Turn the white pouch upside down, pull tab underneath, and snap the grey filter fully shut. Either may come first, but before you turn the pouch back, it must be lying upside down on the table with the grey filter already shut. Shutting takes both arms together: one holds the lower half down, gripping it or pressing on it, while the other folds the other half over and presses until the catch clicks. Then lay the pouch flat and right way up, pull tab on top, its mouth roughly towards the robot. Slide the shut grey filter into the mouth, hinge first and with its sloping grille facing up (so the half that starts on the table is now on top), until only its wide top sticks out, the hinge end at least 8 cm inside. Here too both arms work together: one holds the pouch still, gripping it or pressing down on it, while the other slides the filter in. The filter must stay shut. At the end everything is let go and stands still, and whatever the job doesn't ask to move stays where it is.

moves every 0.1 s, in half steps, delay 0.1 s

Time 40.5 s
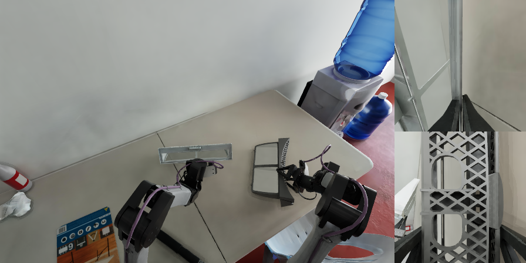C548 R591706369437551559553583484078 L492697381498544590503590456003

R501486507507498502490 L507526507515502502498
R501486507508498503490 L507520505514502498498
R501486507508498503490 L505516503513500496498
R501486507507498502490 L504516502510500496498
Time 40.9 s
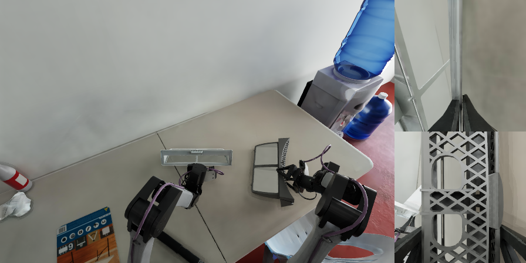C548 R591706369437551559553583484078 L493703382498542591498591458003

R501486507507498502490 L503512500507500496498
R501486507507498502490 L502508496
R503486506507498502490 L502506496
R501486507507498502490 L500506494
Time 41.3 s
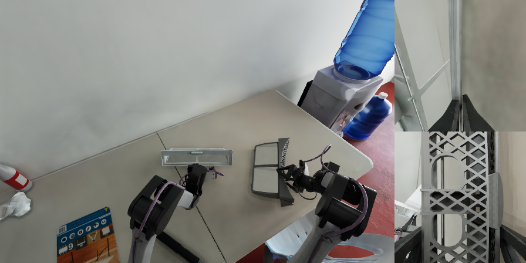C548 R591705369437551559553583484078 L493704383499540592499592460003

R501488504507498502490 L500506494
R501488504507498502490 L500506494
R501490504507498502490 L502506496
R501490504507498502490 L502506496
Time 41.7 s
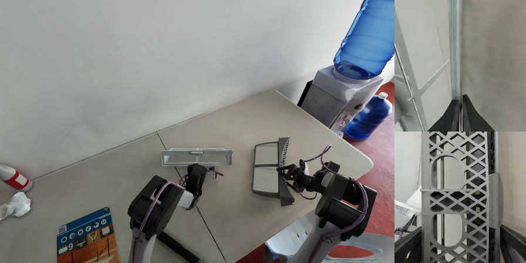C548 R591705369437551559553583485078 L493705383499540592499592460003

R501490504507500502490 L502506496
R501490504507500502490 L502504496
R501490504507498502490 L502504496
R501490504507498502490 L500504497
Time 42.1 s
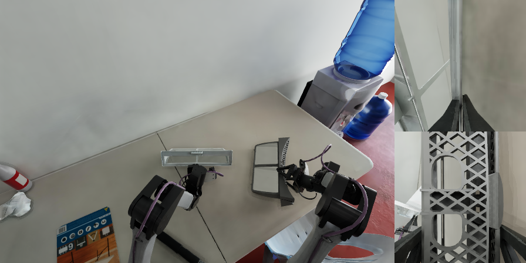C548 R591705369437551559553584485078 L493705383499540592499592460003

R501490504507500502490 L500504497
R501490504507500502490 L500504497
R501490504507500502490 L500504497
R501490504507500502490 L500504497
R501490504507500502490 L501504499
R500492503
R500494500
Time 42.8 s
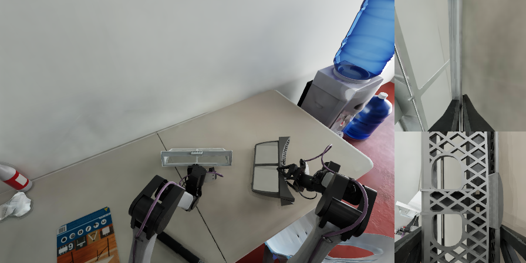C548 R591704369437549560553584487078 L493705383499539592500592461003

hold
hold
R497500497
R497500497
R497500497
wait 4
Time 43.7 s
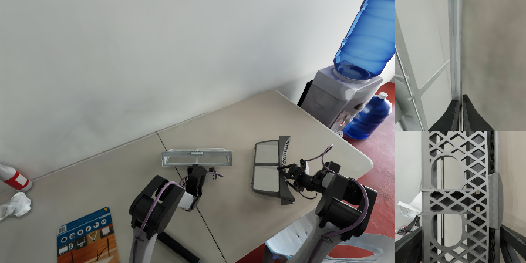C548 R591704369437548561552584488078 L493705383499539592500592461003

hold
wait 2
L500504497494500500514
L500508497492500500508
L502510496487500498512
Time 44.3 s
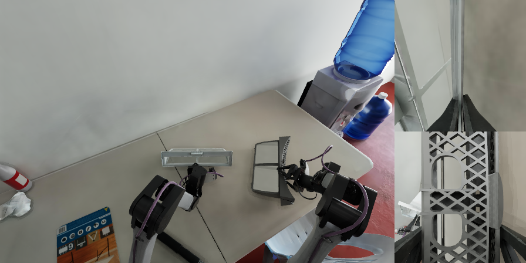C548 R591704369437548560552584487078 L493705382499539592500592461009

L503510497483500499500
L504504499482502498506
L505494503482502498500
L506486500480502496500
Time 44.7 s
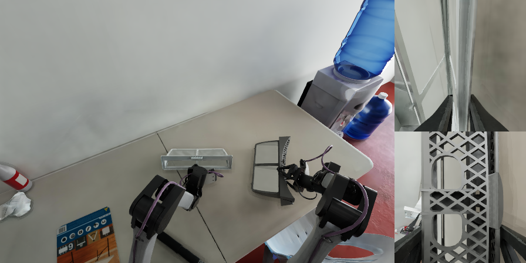C548 R591704369437548560552584487078 L493709381499545589500589455018

L504480499480500496500
L503476489479500495500
L502478482479500495500
L502480472478500496500
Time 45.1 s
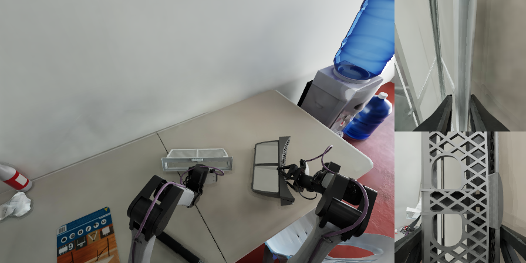C548 R591704369437548560552584487078 L494710380499553585500585447019

L500478465478500496500
R495442486506498492490 L502470458479498495500
R492388470512496486490 L503464449481498493500
R483352454530488465490 L498460440481494490500
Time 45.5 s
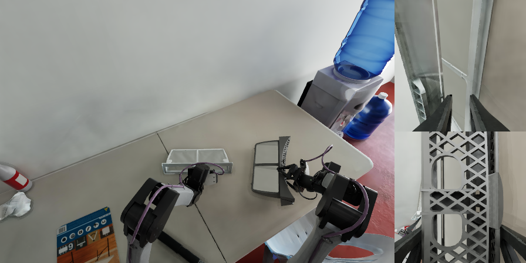C548 R591701368437548561552584488078 L494708375500560580503580440019

R479348446545482446490 L491464430479490489500
R468388443552476432490 L482456435476480479500
R465430449551472425490 L475444445472472472500
R468462459550472418490 L466426466467460457500
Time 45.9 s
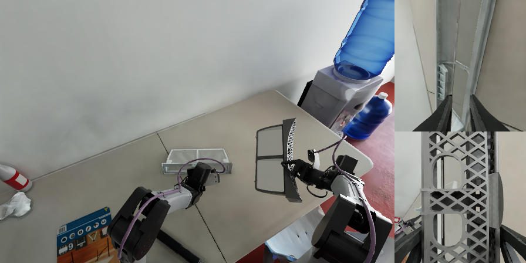C548 R586674360443545569571568514078 L495700368502564577514576436019

R472470469554474414490 L464406484463450447500
R469470477559474410490 L454420506459440443500
R468466483563474406490 L445452514449434443500
R468466488567474404490 L438492524443432446493
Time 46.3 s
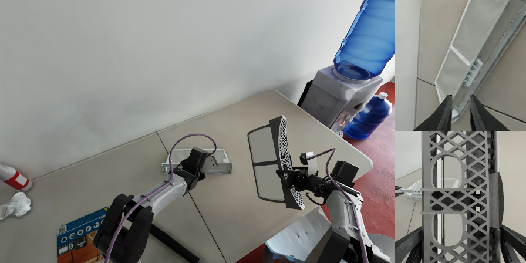C548 R578667352449545574586531540078 L492684372504571571548561437019

R469470493567476404490 L437526535440432449493
R466474495569478406490 L435546542439430450492
R465476497569478406490 L436544549442430450495
R459476499572480406490 L444538545449436455500
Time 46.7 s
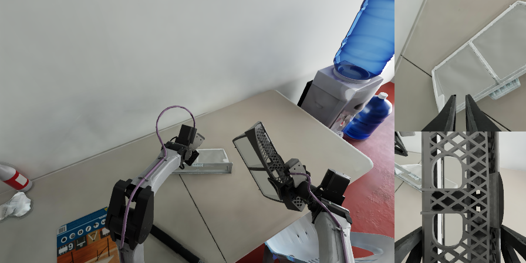C548 R568663346454539580580480556078 L483683386503582557582531451008

R456476499574482406490 L450536537454440458500
R446480500576484408490 L464554508459456467494
R442480498577486409490 L475570490463468474494
R428484500578488411490 L485586471468482486500
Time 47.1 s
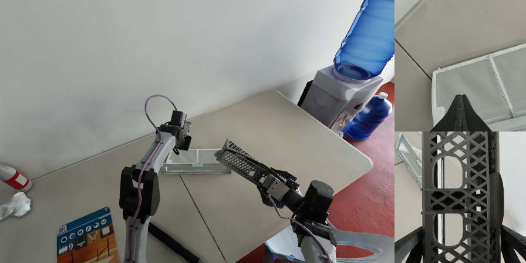C548 R555662340452529582551433554078 L476687398506588547596507474000

R421486501581492414490 L490586474476490492500
R409508506571498426490 L491574475483496496500
R404522513559506437490 L490570480487498498500
R405530520543518458490 L491560484490498498500
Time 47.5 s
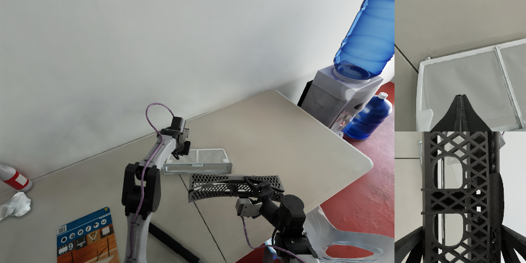C548 R534668334443523579511407535078 L476699397507591541598501479000

R411526526534528475490 L491552487492500500500
R424524536529538490490 L489536485492500500500
R435512542531542502490 L489524485492500500500
R452494551535542512490 L488518484490500501500
